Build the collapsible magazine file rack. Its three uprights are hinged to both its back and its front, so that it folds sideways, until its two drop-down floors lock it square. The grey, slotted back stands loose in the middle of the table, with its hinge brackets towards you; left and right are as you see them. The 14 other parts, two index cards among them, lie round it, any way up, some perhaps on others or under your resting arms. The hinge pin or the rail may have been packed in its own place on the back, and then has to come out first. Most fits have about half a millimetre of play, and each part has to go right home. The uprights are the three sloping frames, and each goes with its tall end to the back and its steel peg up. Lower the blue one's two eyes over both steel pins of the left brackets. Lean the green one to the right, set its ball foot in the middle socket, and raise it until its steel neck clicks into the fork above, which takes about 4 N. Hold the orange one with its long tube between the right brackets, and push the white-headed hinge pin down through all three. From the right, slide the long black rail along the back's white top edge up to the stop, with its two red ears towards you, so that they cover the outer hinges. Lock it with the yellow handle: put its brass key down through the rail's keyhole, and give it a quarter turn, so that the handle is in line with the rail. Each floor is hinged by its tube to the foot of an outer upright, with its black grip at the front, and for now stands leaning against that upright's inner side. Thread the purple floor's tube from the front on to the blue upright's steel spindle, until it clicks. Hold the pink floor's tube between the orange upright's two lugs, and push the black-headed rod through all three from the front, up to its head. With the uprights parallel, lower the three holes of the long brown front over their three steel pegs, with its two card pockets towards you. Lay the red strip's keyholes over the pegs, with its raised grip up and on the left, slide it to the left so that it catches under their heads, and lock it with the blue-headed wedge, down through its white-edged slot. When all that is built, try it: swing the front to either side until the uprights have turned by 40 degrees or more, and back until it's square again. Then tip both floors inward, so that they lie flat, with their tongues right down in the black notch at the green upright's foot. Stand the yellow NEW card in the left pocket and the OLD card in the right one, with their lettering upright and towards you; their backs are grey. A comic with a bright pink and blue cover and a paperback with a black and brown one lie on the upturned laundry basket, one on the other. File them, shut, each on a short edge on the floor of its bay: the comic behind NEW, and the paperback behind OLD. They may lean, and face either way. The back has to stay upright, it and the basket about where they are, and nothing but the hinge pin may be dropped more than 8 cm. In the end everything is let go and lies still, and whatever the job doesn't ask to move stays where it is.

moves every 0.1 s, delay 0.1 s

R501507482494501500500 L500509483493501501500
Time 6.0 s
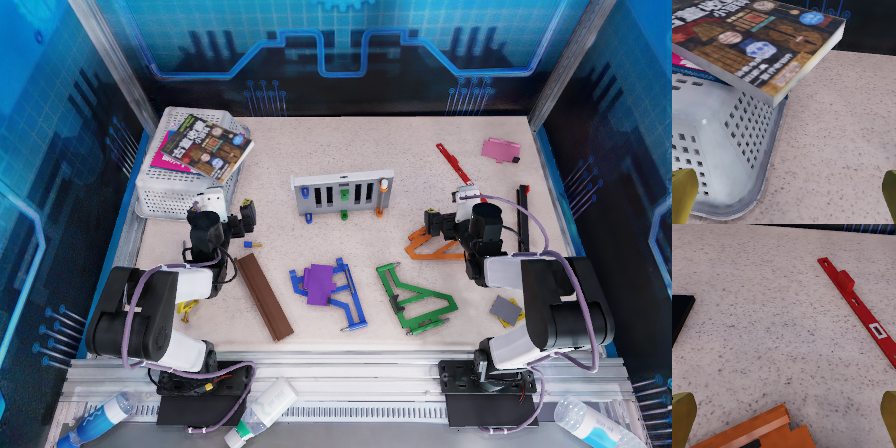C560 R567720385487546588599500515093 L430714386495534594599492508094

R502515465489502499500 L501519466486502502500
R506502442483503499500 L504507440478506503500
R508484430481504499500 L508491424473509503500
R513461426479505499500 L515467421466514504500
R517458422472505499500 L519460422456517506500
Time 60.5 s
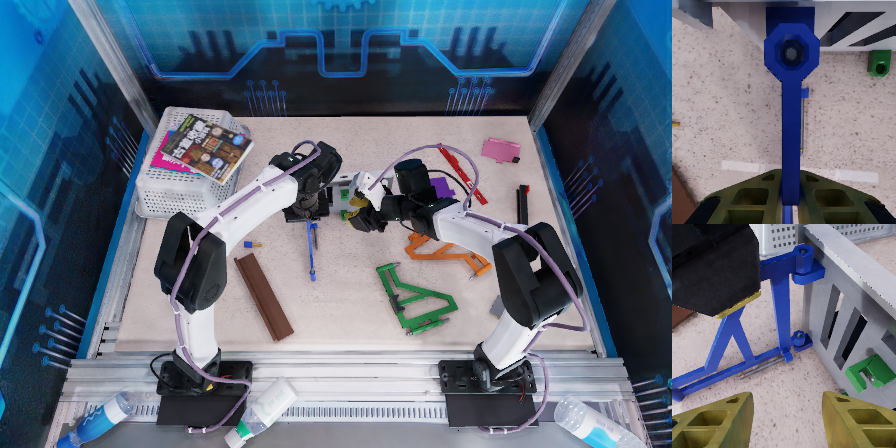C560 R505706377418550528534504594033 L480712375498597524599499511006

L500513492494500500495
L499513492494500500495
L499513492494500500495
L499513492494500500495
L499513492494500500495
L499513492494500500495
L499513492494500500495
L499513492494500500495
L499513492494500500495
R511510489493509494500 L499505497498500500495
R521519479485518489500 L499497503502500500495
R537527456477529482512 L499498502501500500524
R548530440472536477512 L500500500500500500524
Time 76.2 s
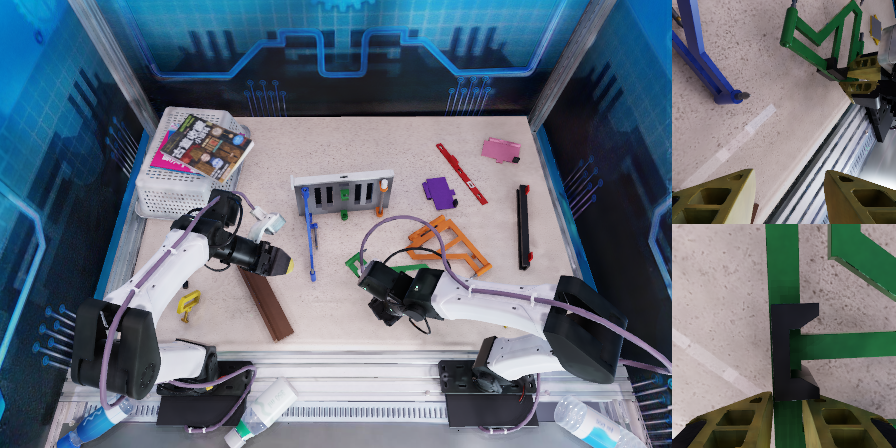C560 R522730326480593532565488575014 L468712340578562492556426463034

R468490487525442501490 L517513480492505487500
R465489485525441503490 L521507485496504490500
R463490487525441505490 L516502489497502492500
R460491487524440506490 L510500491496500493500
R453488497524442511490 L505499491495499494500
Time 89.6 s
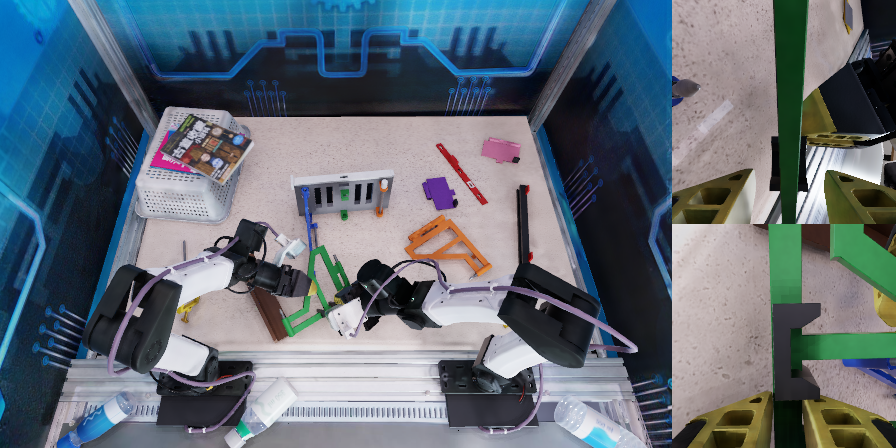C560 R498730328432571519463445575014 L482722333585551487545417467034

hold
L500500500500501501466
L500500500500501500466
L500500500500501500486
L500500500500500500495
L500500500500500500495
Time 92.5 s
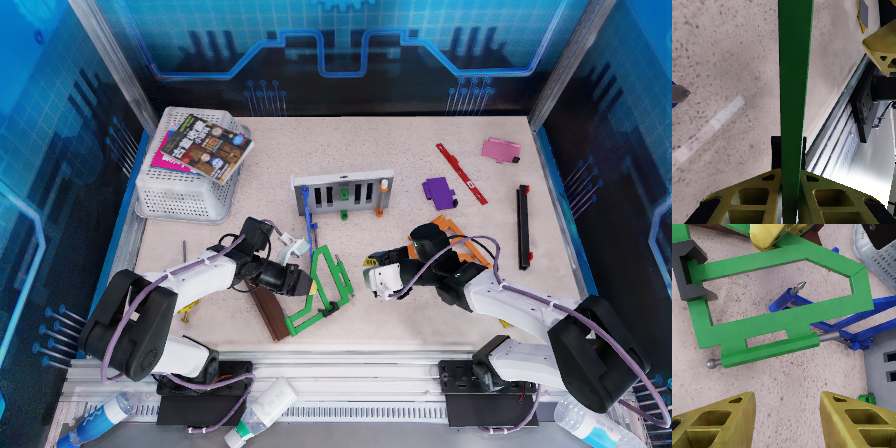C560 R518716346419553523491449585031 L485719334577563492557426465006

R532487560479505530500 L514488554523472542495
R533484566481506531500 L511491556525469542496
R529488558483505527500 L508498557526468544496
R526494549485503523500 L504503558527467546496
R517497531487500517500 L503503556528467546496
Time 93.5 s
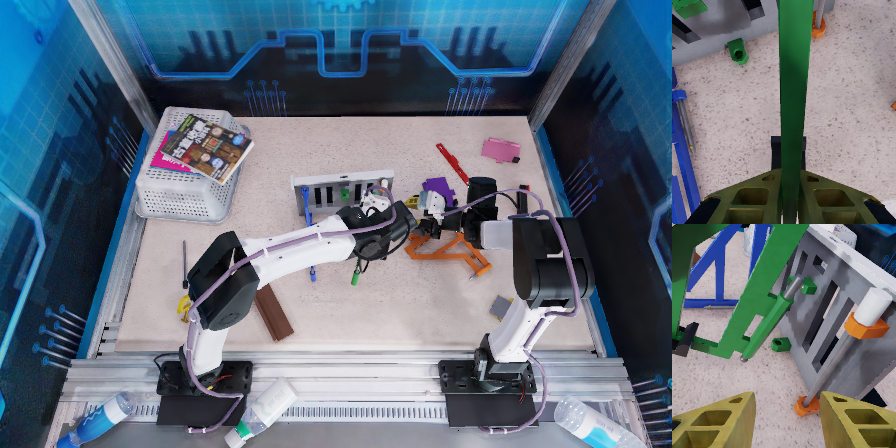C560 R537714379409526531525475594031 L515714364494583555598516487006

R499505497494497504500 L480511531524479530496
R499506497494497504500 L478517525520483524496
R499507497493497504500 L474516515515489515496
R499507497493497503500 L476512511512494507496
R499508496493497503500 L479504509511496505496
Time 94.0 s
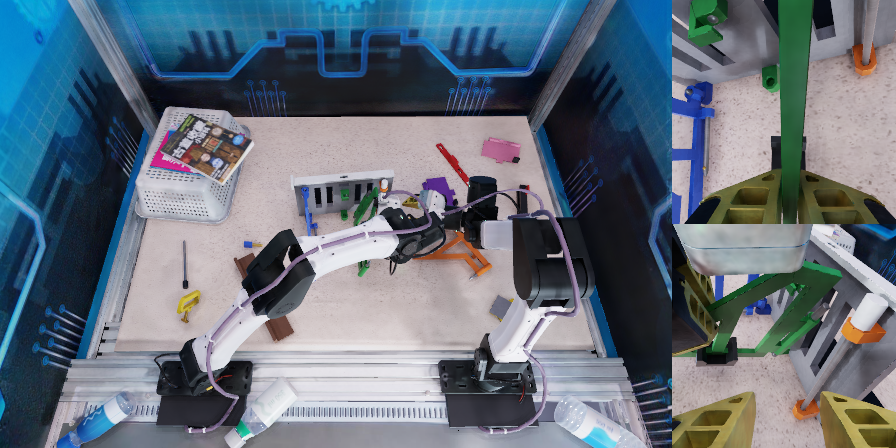C560 R537713380408526531525474593031 L513725369469573561593535505006

R499508496493497503500 L485496510511497503496
R499508496493497503500 L493484512511498501495
R499508496493497503500 L492484511511498501495
R499508496493497503500 L490484509510498503495
R500507497493497503500 L489484509510498503495
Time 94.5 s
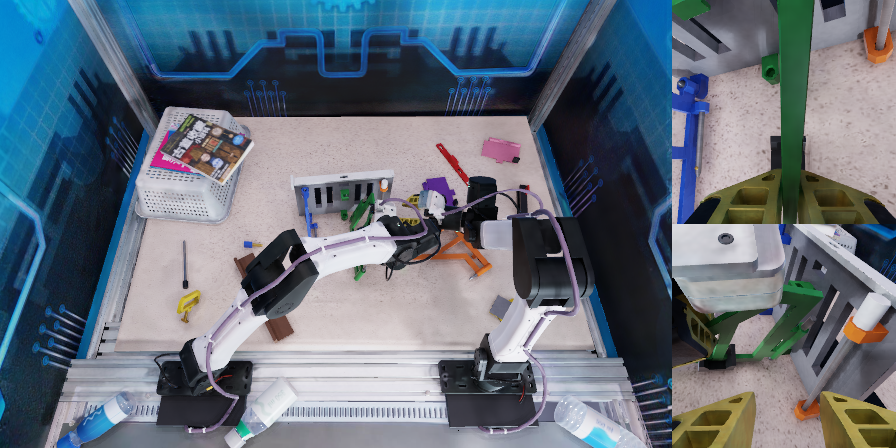C560 R537715379408525529523476594031 L513726369470573562594534505006

R500505498494498502500 L489484509509497503495
R501503498496499501500 L489484509509497504495
R501502498497500501500 L489483509509497504495
R501502498 L489483509509497504495
R501502498 L489483509509497504495
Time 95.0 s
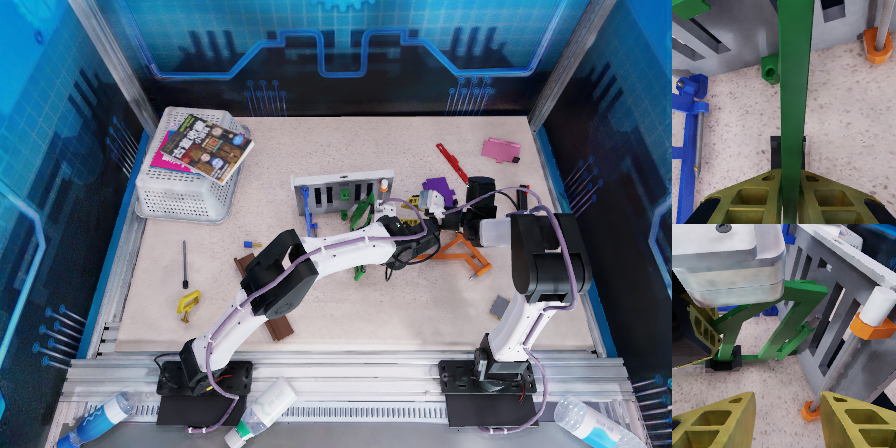C560 R537715379407524528523479595031 L513726369471573562594534505006

R501503498 L489483509509497504495
R501503498 L489483509509498504495
R501503498 L489484509509498504495
R501503498 L490484508508498504495
R501503498 L490486508508498504495
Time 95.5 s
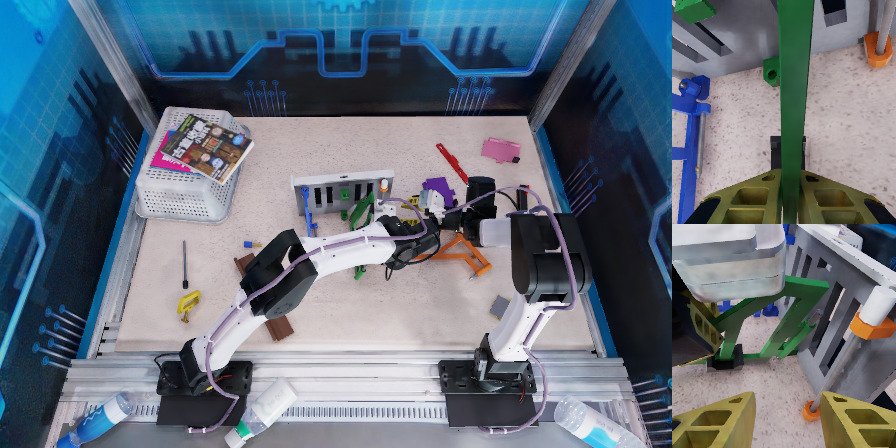C560 R537715379407524528523479595031 L513725370471572563594533506006

R501503498 L490488508508498504495
R501503498 L490488508508498504495
R501503498 L490488508507498505495
R500502498 L490488507507499505495
R500502498 L490488507507499505495
R500502498 L490488508507499504495
R500502498 L490488508507499504495
R500502498 L490488507507499504495
R500502498 L490489507507499505495
R500502498 L487487510509498506495
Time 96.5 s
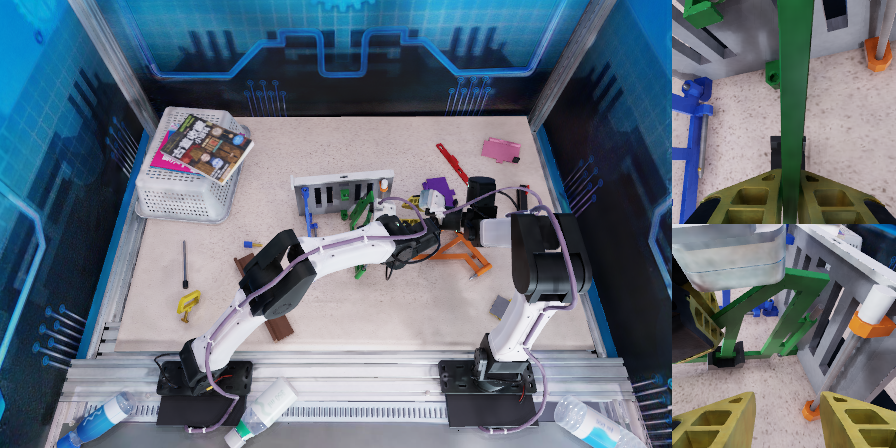C560 R537715379407524528523480595031 L513725370471572563594532507006

R500502498 L483485512511498508495
R500502498 L484485511511498508495
R500502498 L485487510510498507495
R500502498 L490491507506499505495
R500502498 L493495504503499503495
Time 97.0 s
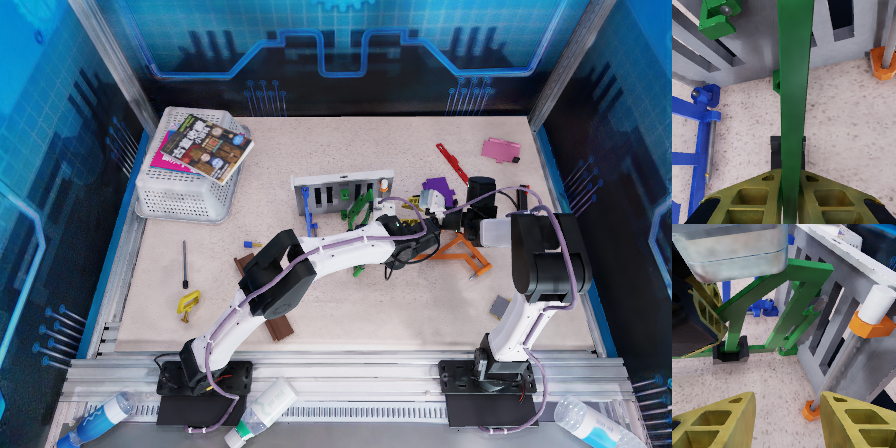C560 R537715379407524528523480595031 L512724371469569565594534508006

R500502498 L494495504503499502495
L493495504503499503495
L493495504503499503495
L493495504504499503495
L493494504504499503495
L493494504503499503495
L493495504503499503495
L493494504504499503495
L493495504504499503495
L493495504504499503495
L493494504504499503495
L493495504503499503495
L493494504504499503495
L493495504504499503495
L493495504504499503495
L493495504503499503495
L493494504503499503495
L493495504504499503495
L493495504504499503495
L493495504503499503495
L493495504503499503495
L493494504504499503495
L493495504504499503495
L493495504504499503495
L493494504504499503495
L492494505504499503495
L491493506505499504495
L491493506505499504495
L491493505505499504495
L492494505504499503495
L493495504503499503495
L494495504504499503495
L493495504504499503495
L493495504503499503495
L493495504504499503495
L493495504504499503495
L493494504503499503495
L493495504503499503495
L493495504504499503495
L493494504504499503495
L493495504504499503495
L493495504503499503495
L493495504503499503495
L493495504504499503495
L493495504504499503495
L493494504504499503495
L493495504503499503495
L493495504503499503495
L493495504503499503495
L493495504504499503495
L493495504504499503495
L493495504503499503495
L493495504503499503495
L494495504503499503495
L494495504503499503495
L494495504503499503495
L492496504504499500495
L490498504505499498495
L488500504505499496495
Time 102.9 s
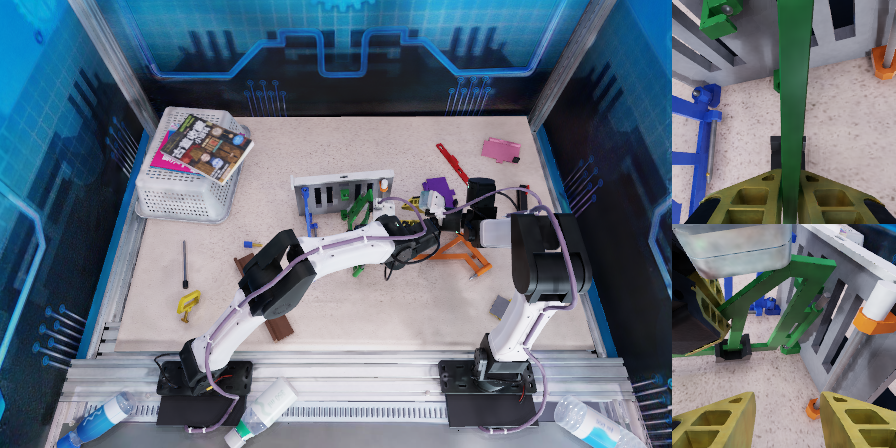C560 R537715379407525527523481595031 L510724370469569565594534508006

L491499507506499494495
L497498508506499495495
L501497508505500496495
L502498506504500498495
L500498505503500499495
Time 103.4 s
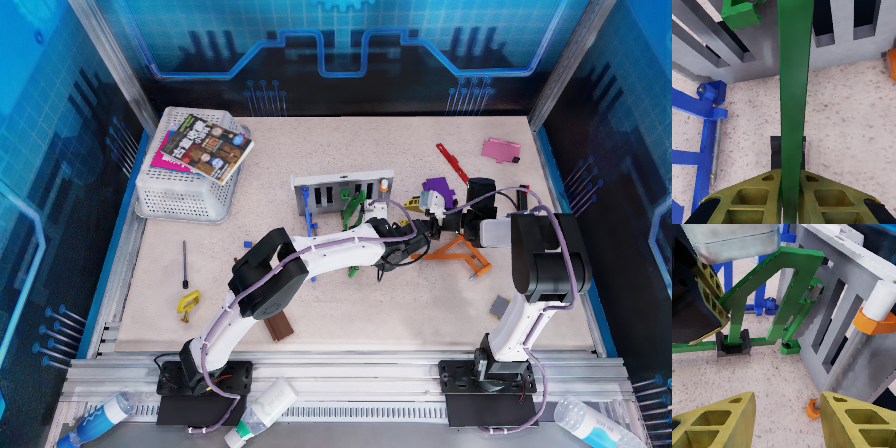C560 R537715379407525527523481595031 L509724371471569567595530510006

L499498504
L499498504
L499498504
L499498504
L499498504
L499498504
L498498503
L498498502
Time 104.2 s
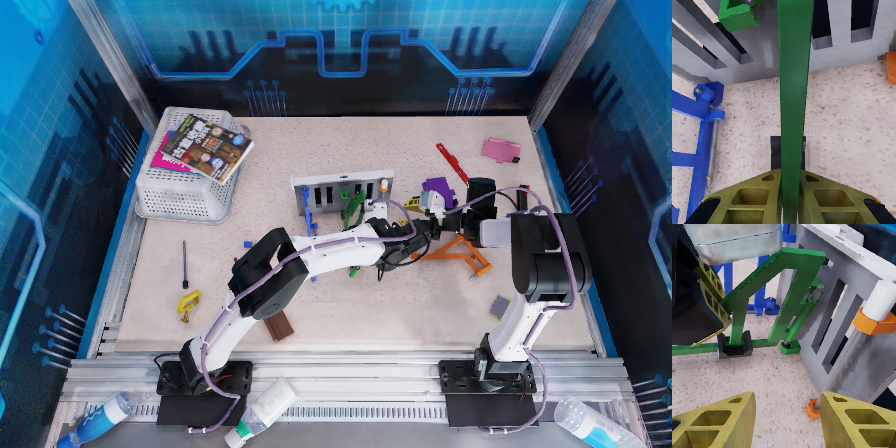C560 R537715379407525527523481595031 L509724371472569567595529511006

L498498502
L498497502
L499497502
L498497502
L498497502
L498497502
L498497502
L498497502
L498497502
L498497502
L498497502
L499498501
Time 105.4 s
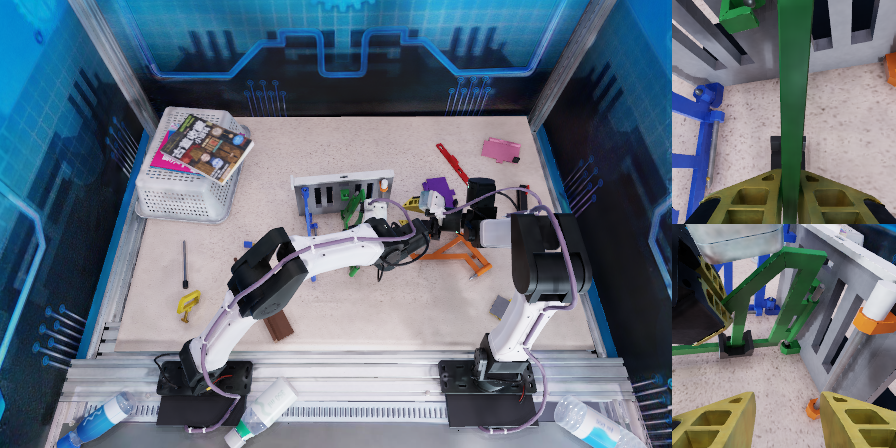C560 R537715379407525527523481595031 L508724371472568567595529511006

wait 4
L501500500
L502500500
L502501500
L502501500
L503501500
L503501500
L503500500
L503501500
L503501500
L503501500
L503501500
L503501500
L503501500
L503501500
L503501500
L503500500
L503500500
L502501500
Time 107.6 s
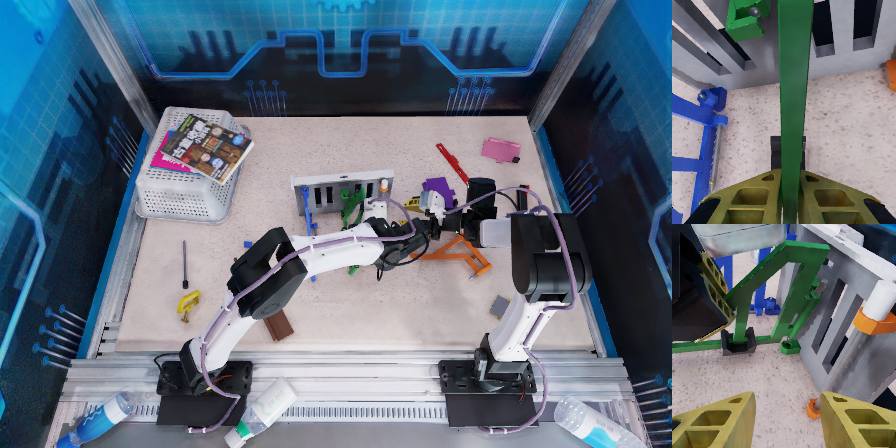C560 R537715379407525527523481595031 L508723372472567568595529511006

L500502500
L500502500
L501502500
L501502500
L501502499
L501503499
L501502499
L500502500
L500502500
L500503499
L501503498
L501503499
L500503499
L500503499
L500503499
L500503499
L500504499
L500503499
L500503499
L500503500
L500503500
L500503500
L500503499
L500503499
L500503499
L500503500
L500503500
L500503500
L500503500
L500503500
L500503500
L500503499
L500503499
L500503500
L499503500
L499503500
L500503499
L501504498
L500504499
L500504499
L499504500
L499504500
L499504500
L500504499
L500504499
L500504499
L499504500
L499503500
L499503499
L500504499
L499504500
L499504500
L499504500
L499504499
L499503499
L499503499
L499504500
L499504500
L499503500
L500503499
L500503499
L499504499
L499503500
L499506499500501499495
L498509498499501498495
L497512496
L497512495497501498495
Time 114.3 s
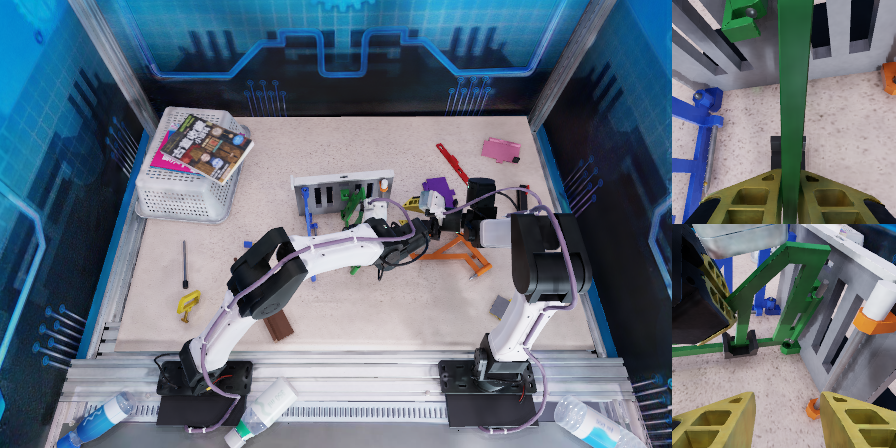C560 R537715379407525527523481595031 L508725372472567568595528512006

L498509495497502498495
L499509495496502497495
L499511493495502497495
L499512492493502497495
L499514491492502496495
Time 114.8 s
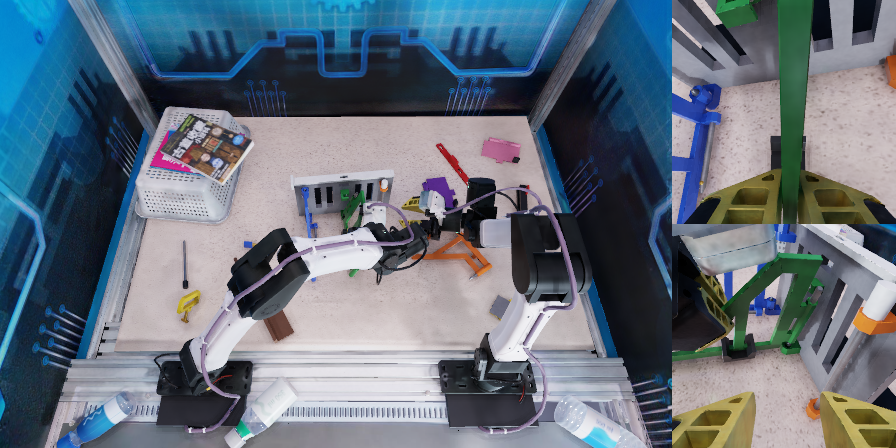C560 R537715379407525527523481595031 L508726372472566570595528512006

L499516490491502495495
L499517490490502496495
L499520489490503495495
L498522488489503494495
L499522488489503494495
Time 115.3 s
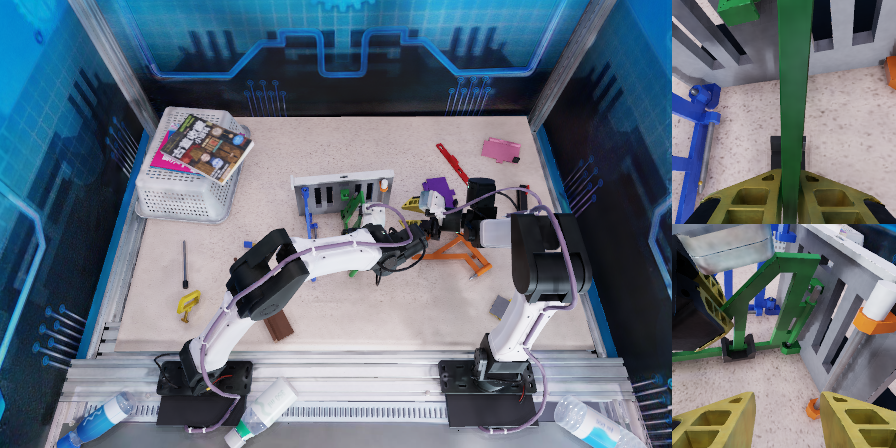C560 R537715379407525527523481595031 L508726371474566571596525511006

L499522489489503495495
L499522489489502496495
L499522489489502496495
L499522489489502497495
L499522489489502497495
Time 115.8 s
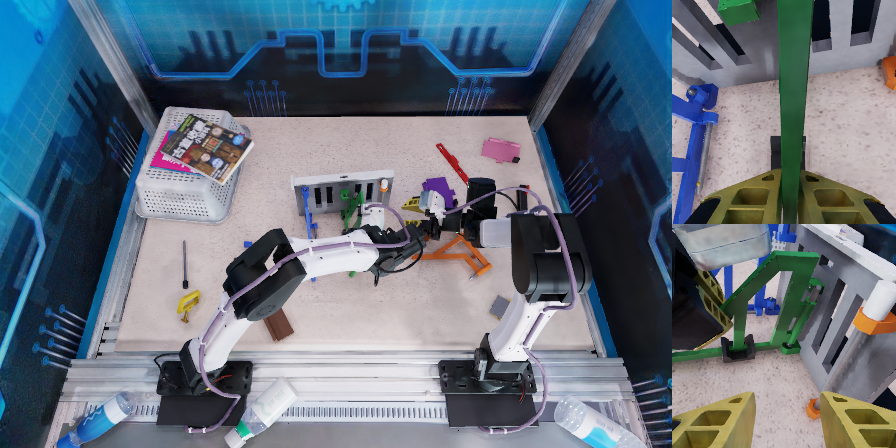C560 R537715379407525527523481595031 L508726371475566571596525511006

L499522489489502497495
L499522489489502497495
L499522489489502497495
L499521489489502497495
L499521489489502497495
L499516491491502498495
L499511493493501498495
L500506495494501499495
L500501496496501499495
L500496498497500499495
L501492500499500499495
L501492500
L502492500
L501492500
L501492500
L501493500
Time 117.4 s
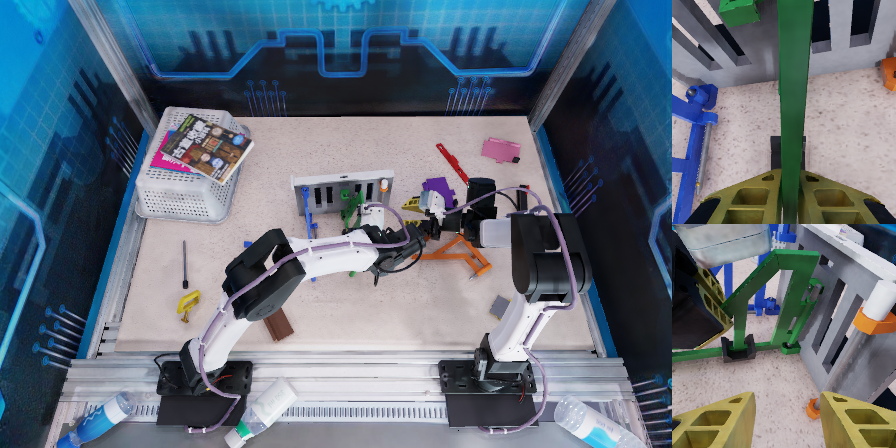C560 R537715379407525527523481595031 L508726371475566571596524511006

L501493500
L501493500
L501493500
L501493500
L501494499
L500495499
L500496499
L500496500
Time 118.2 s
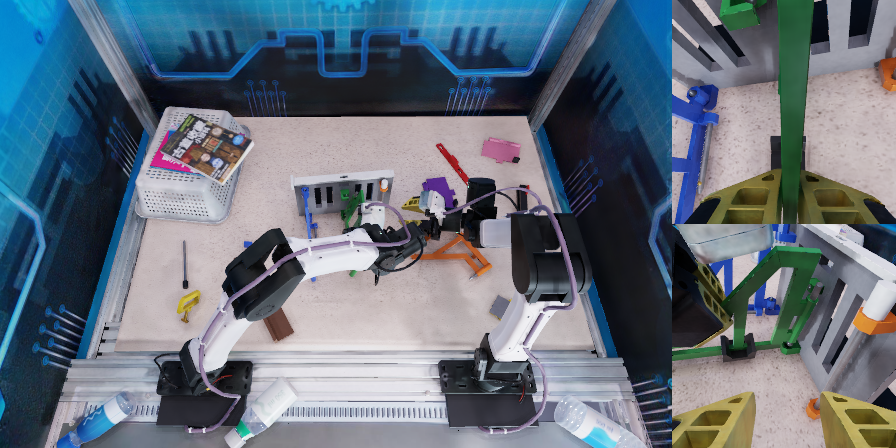C560 R537715379407525527523481595031 L508725371475567570596525511006

L501496500
L501496500
L500496500
L500496500
L500496500
L500496500
L500496500
L500496500
L500496500
L500496501
L500496501
L500496501
L500495501500500501495
L500494501499499502495
L500494502498499503495
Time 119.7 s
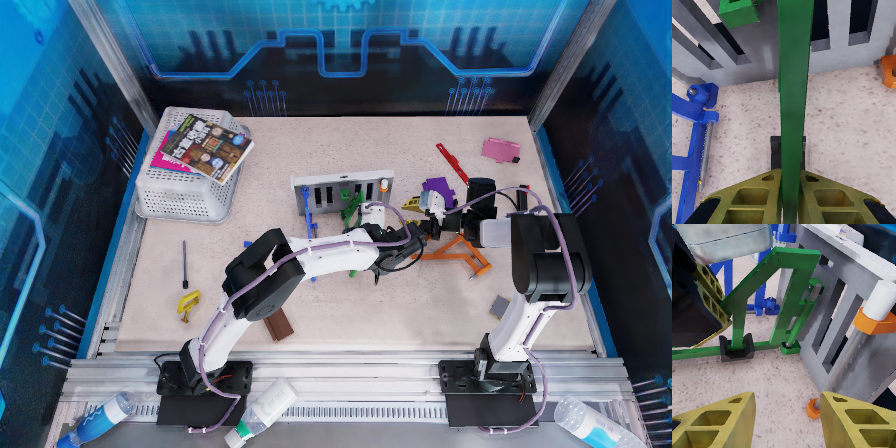C560 R537715379407525527523481595031 L509724371475567570596525510006

L499497502498499504495
L497504500498499505495
L495509499497499505495
L496512499498499504495
L497513500498499504495
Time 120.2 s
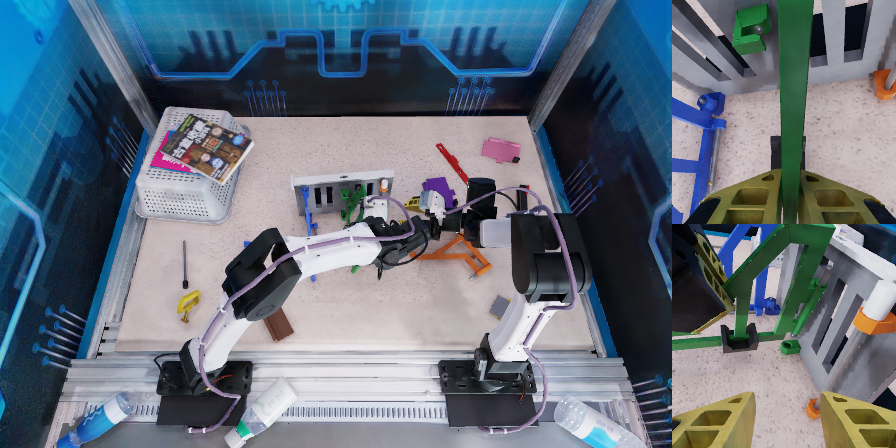C560 R537715379407525527523481595031 L509720372474567569596526511006

L497513500498500503495
L498513500498500503495
L498513500498500503495
L498513500499500503495
L498513500499500503495
L498513500499500503495
L498513500499500503495
L498513500499500503495
L498513500499500503495
L498512500499500503495
L498511500499500503495
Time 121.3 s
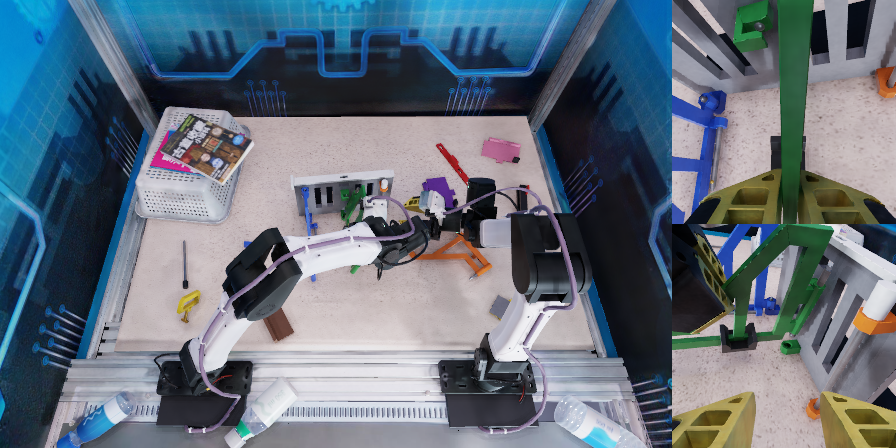C560 R537715379407525527523481595031 L509722371474568569596527511006

L498507500
L499503501
L499502501
L499502501
L499502501
L499502501
L499502501
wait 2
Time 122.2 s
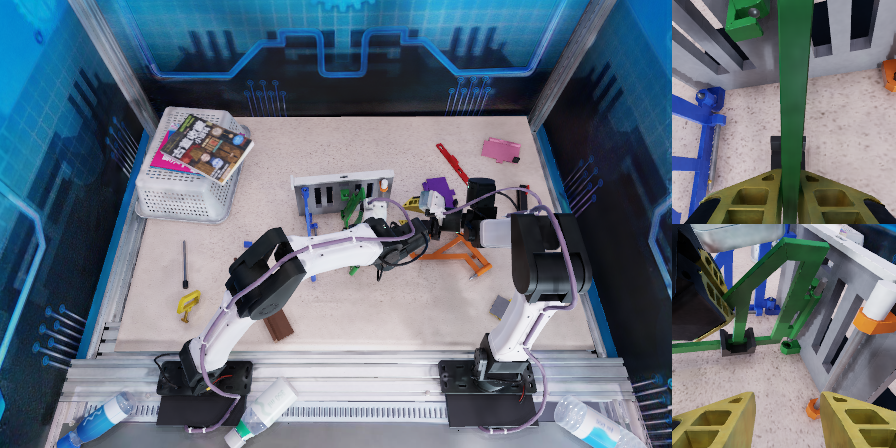C560 R537715379407525527523481595031 L508723372472568568595528511006

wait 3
L499503499500500499495
L498506499500500498495
L498506499
L499505498499500497495
L500504498498501496495
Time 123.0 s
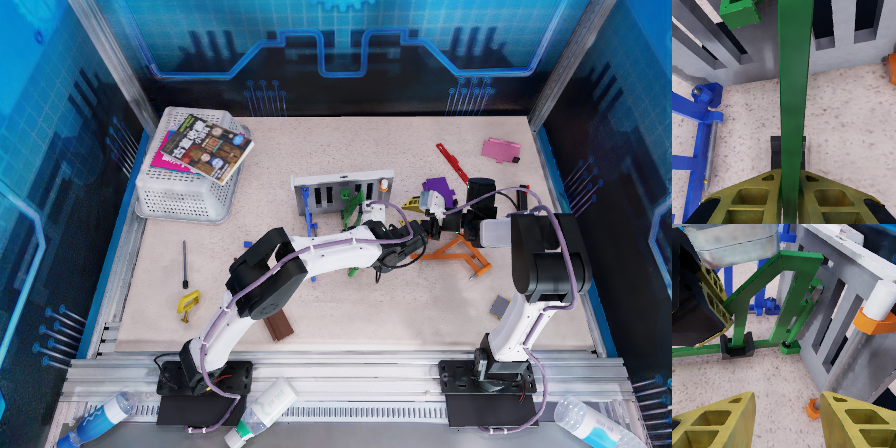C560 R537715379407525527523481595031 L508726372473568568596527511006

L500504497498501497495
L498506496496501497495
L498508495494501497495
L498509495494501496495
L498511494493501496495
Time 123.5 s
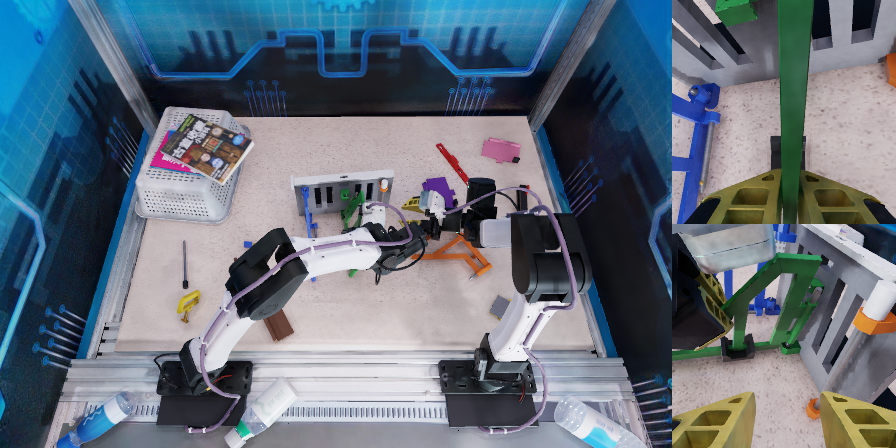C560 R537715379407525527523481595031 L508726371473567569596527511006

L500500500500500500495
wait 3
L501495500
L501490500
L501490500
L501491500
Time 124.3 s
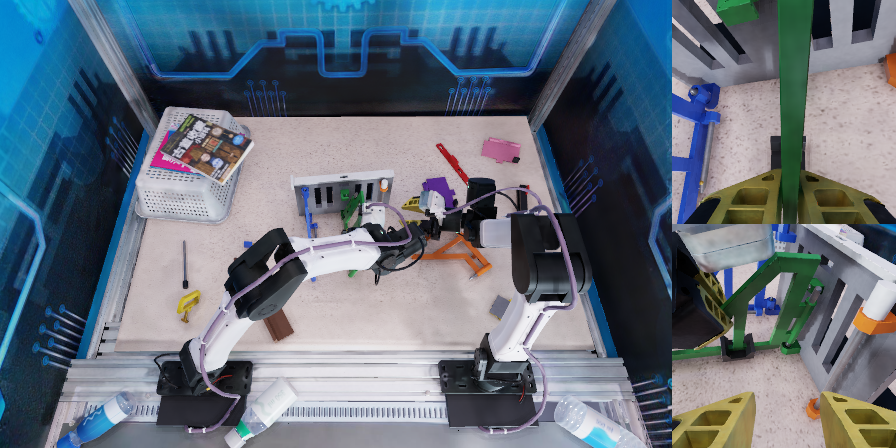C560 R537715379407525527523481595031 L508726371474567570596527511006

L500493500
L500493500
L500494500
L501494500
L501494500
